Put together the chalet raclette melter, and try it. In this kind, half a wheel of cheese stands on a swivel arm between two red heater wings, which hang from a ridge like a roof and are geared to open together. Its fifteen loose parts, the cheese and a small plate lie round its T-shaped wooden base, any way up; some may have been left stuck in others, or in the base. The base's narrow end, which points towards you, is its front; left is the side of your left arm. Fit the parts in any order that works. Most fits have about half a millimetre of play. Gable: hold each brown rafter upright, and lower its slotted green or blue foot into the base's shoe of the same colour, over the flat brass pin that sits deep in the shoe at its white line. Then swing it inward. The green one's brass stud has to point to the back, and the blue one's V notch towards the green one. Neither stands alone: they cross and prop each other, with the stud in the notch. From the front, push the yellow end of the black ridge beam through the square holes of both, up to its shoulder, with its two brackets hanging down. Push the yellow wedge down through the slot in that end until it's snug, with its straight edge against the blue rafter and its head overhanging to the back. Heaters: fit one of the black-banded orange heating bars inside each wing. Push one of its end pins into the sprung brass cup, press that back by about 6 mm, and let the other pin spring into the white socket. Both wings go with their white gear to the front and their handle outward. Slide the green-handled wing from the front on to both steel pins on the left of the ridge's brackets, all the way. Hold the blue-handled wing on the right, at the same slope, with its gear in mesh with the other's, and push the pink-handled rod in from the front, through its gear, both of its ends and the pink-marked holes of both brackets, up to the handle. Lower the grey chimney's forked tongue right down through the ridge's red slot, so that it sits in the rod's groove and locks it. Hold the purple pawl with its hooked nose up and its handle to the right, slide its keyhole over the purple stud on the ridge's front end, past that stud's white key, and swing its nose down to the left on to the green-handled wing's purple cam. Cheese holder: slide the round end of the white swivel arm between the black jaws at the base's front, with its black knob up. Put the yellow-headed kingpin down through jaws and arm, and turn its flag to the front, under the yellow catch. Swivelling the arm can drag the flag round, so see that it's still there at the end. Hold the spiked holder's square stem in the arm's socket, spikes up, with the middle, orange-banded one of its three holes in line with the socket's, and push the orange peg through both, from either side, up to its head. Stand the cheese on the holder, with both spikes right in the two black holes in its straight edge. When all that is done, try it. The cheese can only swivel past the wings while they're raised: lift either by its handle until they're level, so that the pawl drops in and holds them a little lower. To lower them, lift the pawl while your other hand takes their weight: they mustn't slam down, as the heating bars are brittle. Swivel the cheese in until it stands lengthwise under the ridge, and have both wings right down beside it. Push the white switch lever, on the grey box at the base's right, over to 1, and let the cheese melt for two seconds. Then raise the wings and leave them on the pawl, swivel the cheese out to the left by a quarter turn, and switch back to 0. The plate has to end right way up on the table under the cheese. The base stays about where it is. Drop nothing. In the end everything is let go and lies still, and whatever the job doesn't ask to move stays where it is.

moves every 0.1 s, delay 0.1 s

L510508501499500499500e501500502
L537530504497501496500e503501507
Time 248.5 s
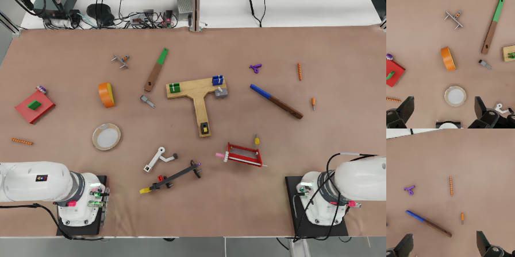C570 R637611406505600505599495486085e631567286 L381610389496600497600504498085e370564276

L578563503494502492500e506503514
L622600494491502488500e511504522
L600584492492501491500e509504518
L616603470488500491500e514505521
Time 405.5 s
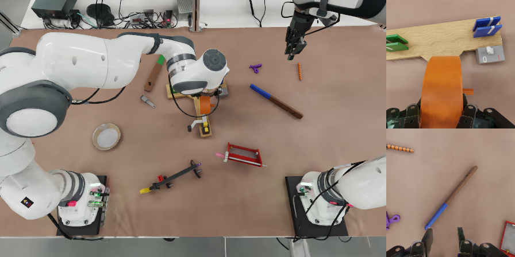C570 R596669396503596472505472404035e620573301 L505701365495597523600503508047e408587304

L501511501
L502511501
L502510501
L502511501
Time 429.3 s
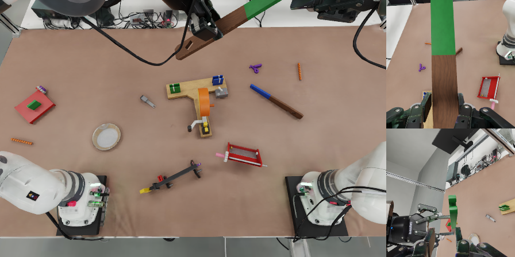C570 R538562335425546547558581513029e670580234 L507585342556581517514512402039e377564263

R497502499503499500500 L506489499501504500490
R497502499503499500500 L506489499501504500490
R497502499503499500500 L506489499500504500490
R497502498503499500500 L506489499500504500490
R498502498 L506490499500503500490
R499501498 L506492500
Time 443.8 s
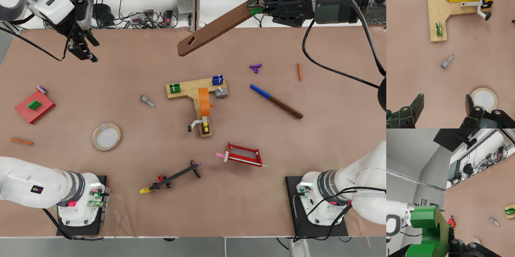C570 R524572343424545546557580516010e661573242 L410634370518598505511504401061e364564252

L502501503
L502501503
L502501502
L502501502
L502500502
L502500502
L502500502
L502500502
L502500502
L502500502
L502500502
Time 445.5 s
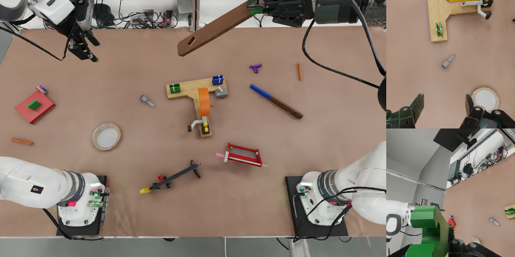C570 R524572343424545546557580516010e661573242 L410634371518598506510504401061e364564252

R506537501479505500490e496499498 L503498500
R509558498465508499490e494498498 L503498500
R511573491454510500490e491497499 L503498500
R511580480445511500490e489496500 L503498500
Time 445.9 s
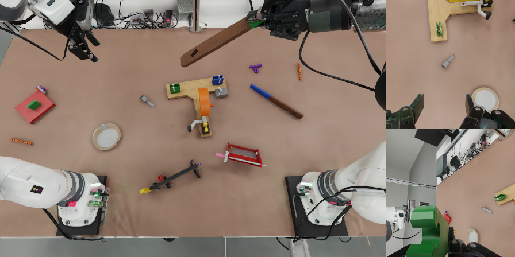C570 R526583343427555540558581493010e661573241 L410634371518598506510504401061e364564252

R509580468438512501490e487495502 L503498500
R506573455433513501490e486494504 L502498500
R502559445431512502490e485493505 L502499500
R498541438431511502490e485493506
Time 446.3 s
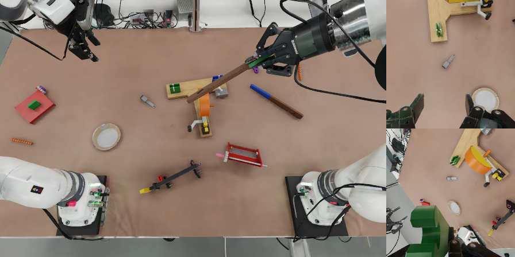C570 R530608332431572508553558438010e658572239 L410634371518598506510504401061e364564252

R496522435433509503490e485493507
R494503437438507503490e487494507
R494489444444504504490e488494507
R494479453453502504490e490495506
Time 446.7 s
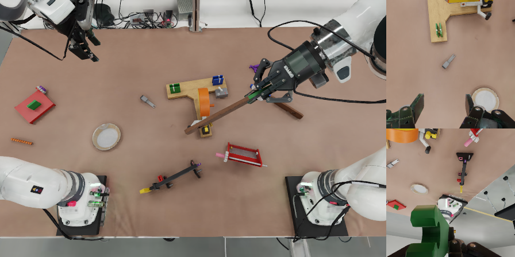C570 R531618312429563469544505410010e654571239 L410634371518598506509504401061e364564252

R494475465462501505490e491495506
R494477478474500505490e494496506
R495482488484500504490e496497506
R495486495491499504490
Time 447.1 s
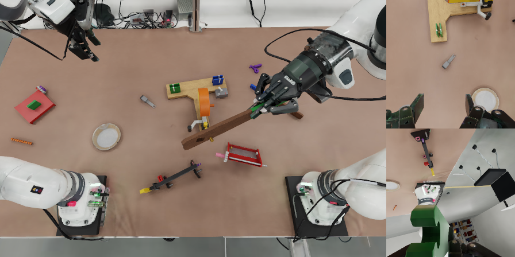C570 R531614302427548451541473413010e653571240 L410634371518598506509504401061e364564252

R495488497494499504490
R495488498495499505490
R495488499496499505490
R495489499496499505490
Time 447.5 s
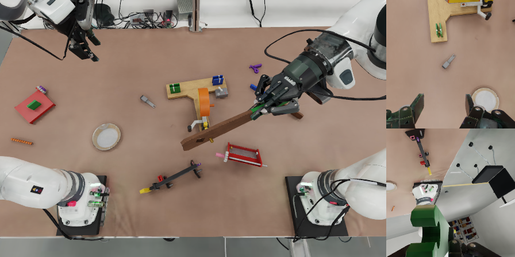C570 R531614301427546450541471414010e652570240 L410634371518598506509504401061e364564253

R495489499496499505490
R495489499496498505490
R495489499496498505490
R495489499496498505490
R495489499496499505490
R495488499496499505490
R496491500498498504490
R497492499498498503490
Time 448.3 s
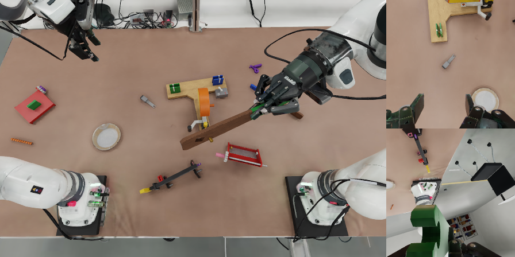C570 R530613301426544449541469414010e652570240 L410634371518598506510504401061e364564253

R496492499498498503490
R496492500499498503490
R496492500499499503490
R496492500499499503490
R496492500499499503490
R496492500499499503490
R496492500499499503490
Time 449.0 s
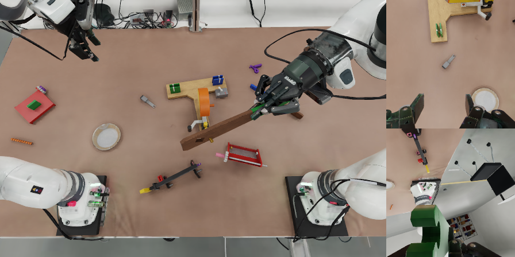C570 R530613301426544449541469414010e652570240 L410634371518598506510504401061e364564253

R497493500499498503490
R498495501
R498497501
R498498501
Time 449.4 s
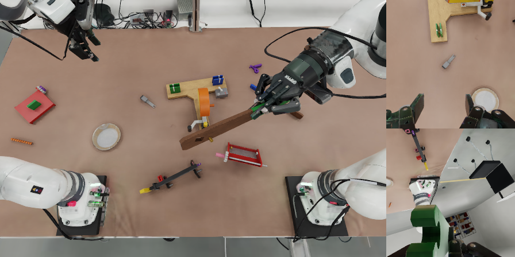C570 R530612301426542448542469415010e652570240 L410634371518598506510504401061e364564253

R498499501
R498499500
R498498500
R498498500
R498498500 L511493497501499499469
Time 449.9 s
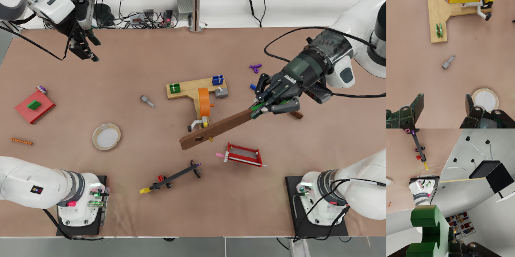C570 R530612301426542448542469415010e652570241 L410634371518598506510504401061e364564253

R498498500 L522486496502499497469
R498499500 L539475492503498494470
L551467489505497492486
L551467487505497492500
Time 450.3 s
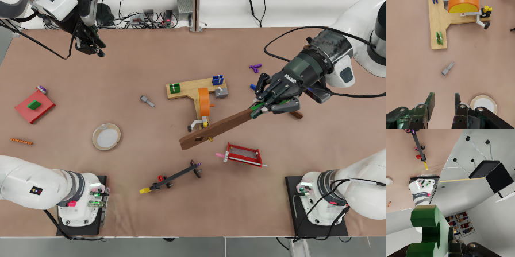C570 R530611301426542447543469415010e652570241 L418630370523597506512504401030e363564252

L546469486506497493500
L541473486506496493500
L526481490506497495500
L525483490506497495500
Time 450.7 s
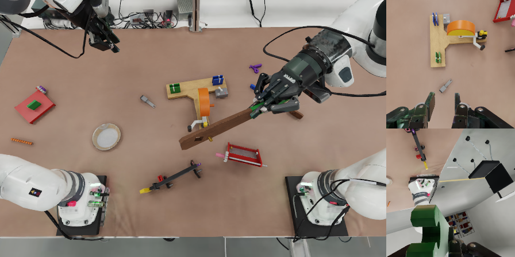C570 R530611301426542447543469415010e652570241 L433621366530595509514505401029e363564251

L528482488506496494500
L534479486506496492500
L526484488505497494500
L526483486505497494500
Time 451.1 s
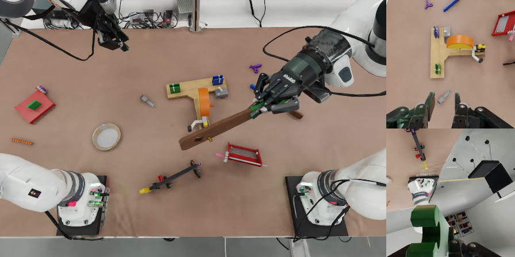C570 R529611301426541447544469415010e652570242 L443616363535593512517506402029e363565249

L528483485505496493500
L533480483505495492500
L524485486504496494500
L525485484504496494500
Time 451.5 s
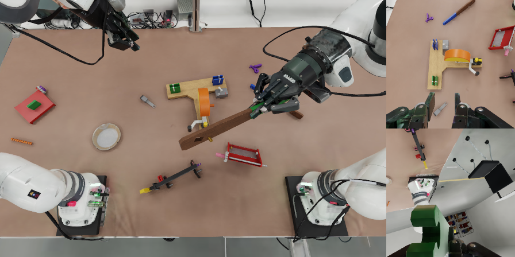C570 R529611301426541447544469415010e652570242 L453611358541590514520506402029e363565247

L527484483504496493500
L532482480504495492500
L523486484504496494500
L523487482504496494500
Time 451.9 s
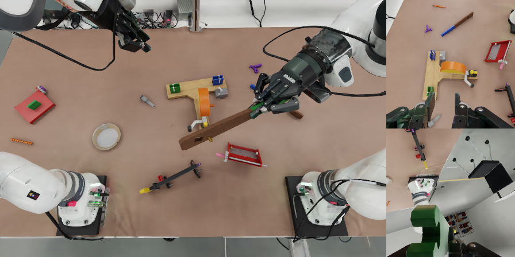C570 R529611301426541447544469415010e652570242 L462607353547587515523505403029e362566246

L525486480504495492500
L529485477503495491500
L521489481503496493500
L520491479503495493500
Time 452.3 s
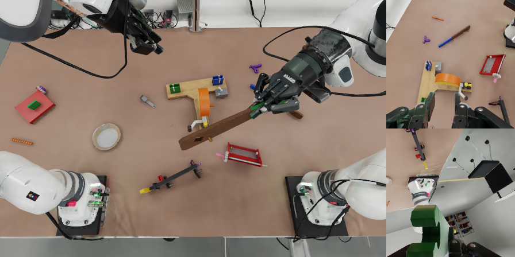C570 R529611301426541447544469415010e652570242 L472602347553583517526503403029e362566244

L521491478503495492500
L525491473503494491500
L516495479503495494500
L516497476502495493500
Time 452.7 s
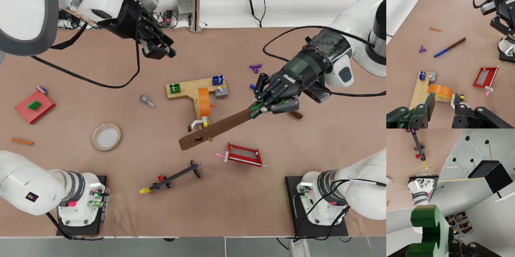C570 R529611301426541447544469415010e652570242 L481598340558579517529500404029e362567242

L517497474502494492500
L521496470501493491500
L513499477502494493500
L512500475502494493500
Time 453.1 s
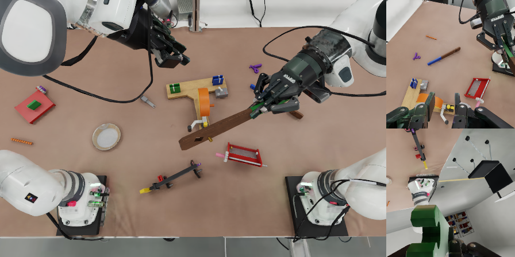C570 R529611301426541447544469415010e652570242 L489596331564575517532495405029e361567240

L513500474501494492500
L516500469500493490500
L510502476501494493500
L509505474501493493500
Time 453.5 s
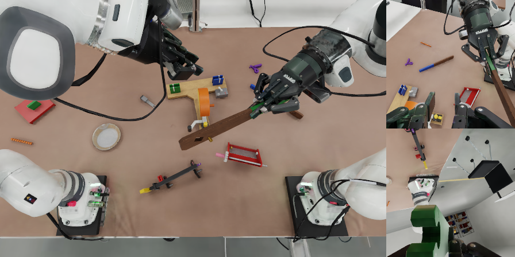C570 R529611301426541447544469415010e652570242 L497594322569570517534489407029e360568238

L509506472500493492500
L512507467500492490500
L505507476501493493500
L503510475500493492500
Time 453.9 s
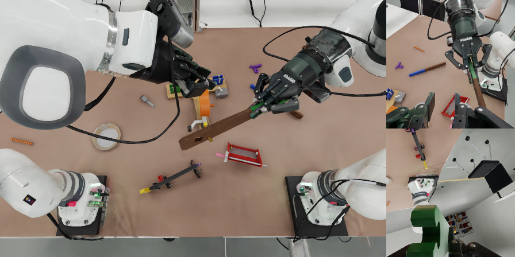C570 R529611301426541447544469415010e652570242 L504594312574565517537482409029e359569235

L502511476500492492500
L502513476500492492500
L499513480501493494500
L496513485501494495500
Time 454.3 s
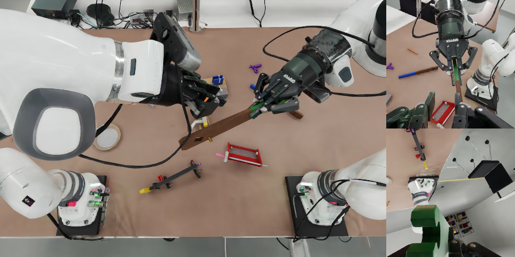C570 R529611301426541447544469415010e652570242 L509595303578560517539475411029e357570233

L493512490501494495500
L492512493502494496500
L492512495502494496500
L491511497503495497500
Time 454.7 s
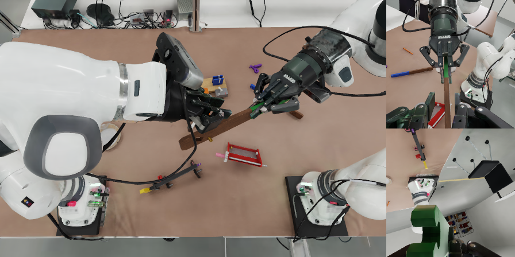C570 R529611301426541447544469415010e652570242 L511597297580557517539470413029e356571231

L491510498503495497500
L490509499503495497500
L490509499503495497500
L490508499504495498500
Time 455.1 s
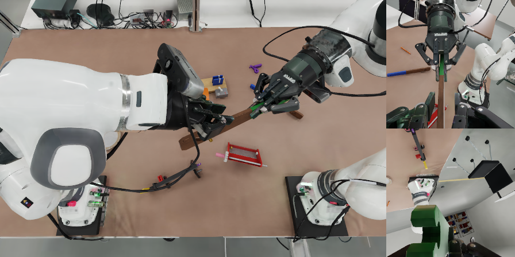C570 R529611301426541447544469415010e652570242 L512599294582555517540467414029e356571231

L489507502504495499500
L488506504504496499500
L487505507505496499500
L487505508505496499500
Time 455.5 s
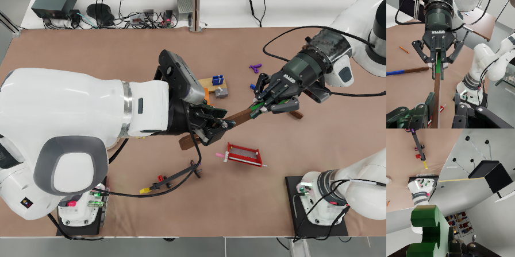C570 R529611301426541447544469415010e652570242 L513600292582555517540466415029e356571231

L487505507505496499500
L487504507505496499500
L487504507505496499500
L487504507505496499500
L487505507505496499500
L487505506505496500500
L488505505504497500500
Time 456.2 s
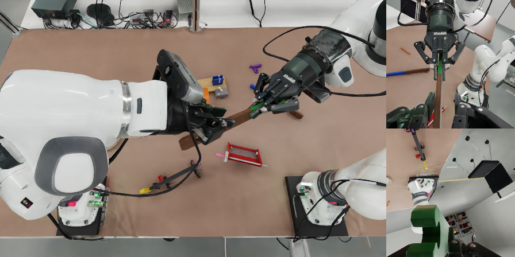C570 R529611301426541447544469415010e652570242 L512600293582554518541466415029e355571231

L490503504504497500500
L491503505504497500500
L492503505503498500500
L492503506503498500500
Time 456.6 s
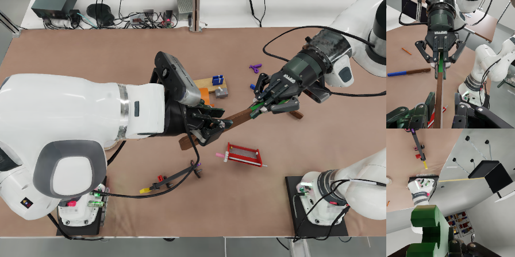C570 R529611301426541447544469415010e652570242 L511600293582554519541467415029e355572230

L492503506503498500500
L502509510503497500500
L512514514503497500500
L513514514503497500500
L519517516502497500500
L522517517
L523515517
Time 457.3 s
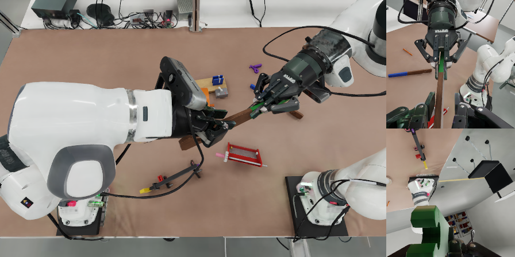C570 R529611301426541447544469415010e652570242 L514603294582553521542468415029e357571231

L522513515
L520510514
L518507514
L516505513
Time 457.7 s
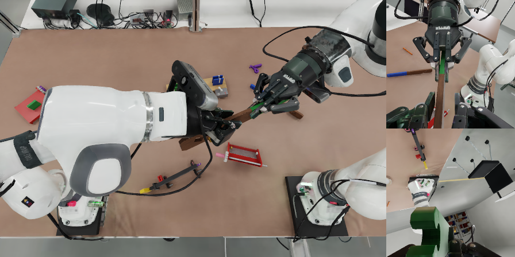C570 R529611301426541447544469415010e652570242 L518607295582554521543467416029e362569235

L514504512
L513504512
L513505513503500501500
L513505513503500501500
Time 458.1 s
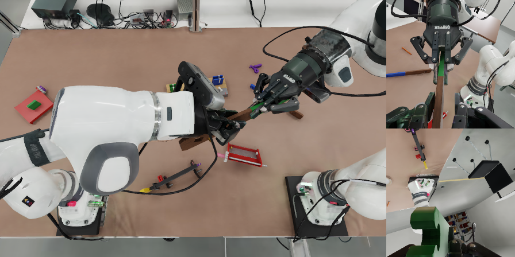C570 R529611301426541447544469415010e652570242 L521609296582554520543466416029e364568237

L511504513503500501500
L509502512504500500500
L507501512504500500500
L506501511504500500500
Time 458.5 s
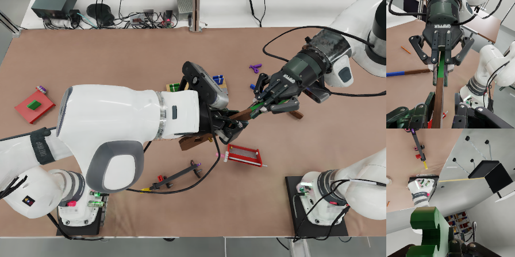C570 R529611301426541447544469415010e652570242 L523609296582554520543466417029e366567238

L505501510504500501500
L505500509504500501500
L505500509504500501500
L505501510504500501500
L505501511504500501500
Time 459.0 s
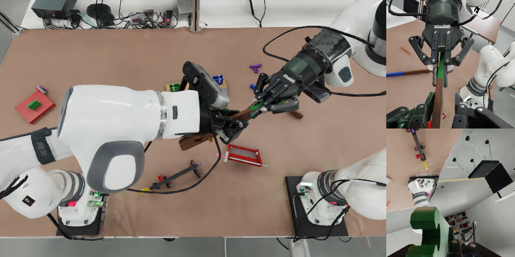C570 R529611301426541447544469415010e652570242 L523609296582554520543466417029e366567239

L505501511504500501500
L505501512505500501500
L505501514505500501500
L506501515506500501500
L506501516507500501500
L506501515506500501500
L506501514506500501500
L506501513506500501500
